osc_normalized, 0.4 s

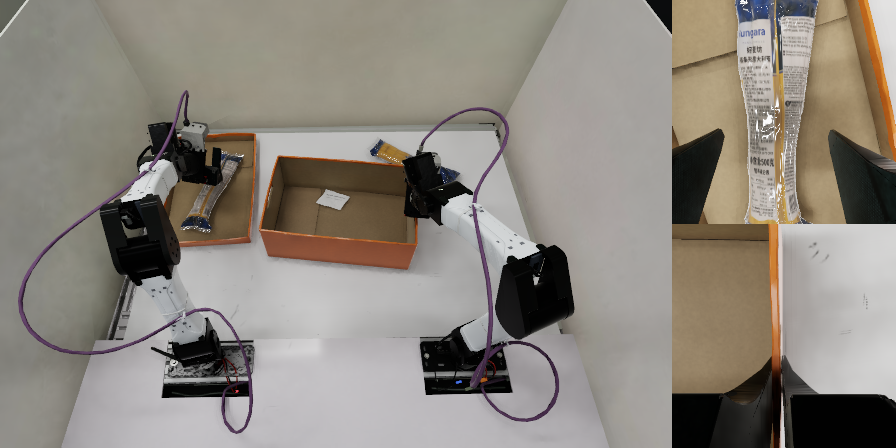R 353 -211 124, 62 -9 -78, -12 -99 2, 3. L 497 370 100, 68 -16 -72, -22 -98 0, 85. Camera -165 4 933, 51 -1 -86, -2 -100 0

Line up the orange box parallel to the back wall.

[0.059, 0.003, -0.012, 0.000, 0.003, 0.041, 1.00, 0.000, 0.000, 0.000, 0.000, 0.000, 0.000, -1.00]
